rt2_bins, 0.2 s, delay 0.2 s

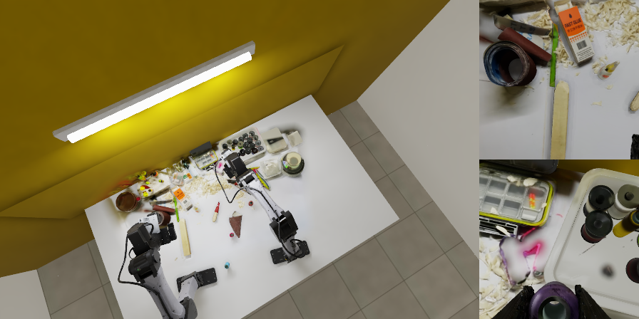R 518 -61 144, 57 24 -79, 41 -91 3, 26. L 277 288 297, 44 -4 -90, 0 -100 4, 94. Camera 205 -34 1314, 26 -7 -96, -27 -96 0

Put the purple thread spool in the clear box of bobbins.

0 142 117 129 128 128 126 203 128 128 128 128 128 128 0
